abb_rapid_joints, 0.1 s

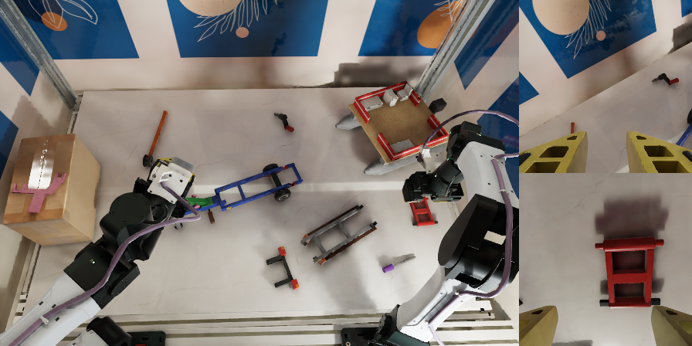R joints -24 111 87 -66 -2 -23, 331 -440 75, 1 5 -100, 0 -100 -5, 61. L joints -38 55 44 -1 -21 17, 310 140 298, 94 -27 -20, -33 -88 -35, 24. Camera -37 -10 905, 48 -1 -88, -2 -100 0
T_ROB_R: MoveAbsJ [-23.7,110.7,86.7,-66.0,-2.3,-23.0], vmax, fine, tool0;
T_ROB_R: g_MoveTo 61.2;
T_ROB_L: MoveAbsJ [-37.9,55.2,43.9,-0.6,-20.9,17.0], vmax, fine, tool0;
T_ROB_L: g_MoveTo 24.3;

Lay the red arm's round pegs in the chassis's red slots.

T_ROB_R: MoveAbsJ [-25.0,111.4,85.4,-63.9,-0.2,-27.8], vmax, fine, tool0;
T_ROB_R: g_MoveTo 60.8;
T_ROB_L: g_MoveTo 25.0;
